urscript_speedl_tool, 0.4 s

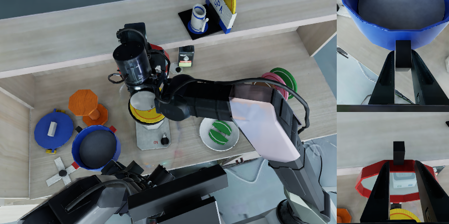R -69 455 353, -10 34 93, 99 0 11, 28. L -165 700 82, -60 55 58, 68 -3 74, 16. Camera 792, 0 93 36, 100 0 0

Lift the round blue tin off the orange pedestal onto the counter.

speedl(in_tool([0.007, -0.015, 0.066, 0.00, 0.00, 0.01]), a=5) # right
rq_move(191) # right
speedl(in_tool([-0.109, 0.014, 0.051, -0.01, 0.00, 0.02]), a=5) # left
rq_move(255) # left
